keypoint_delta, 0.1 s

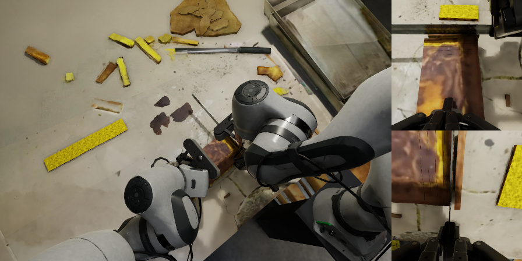R 174 873 177, 17 96 -22, 74 2 67, 17. L 19 883 163, 38 87 31, 62 1 -78, 1. Camera 943, 0 95 31, 100 0 0

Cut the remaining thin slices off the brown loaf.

R500504501513500510487499487 L500500500497500503503500496
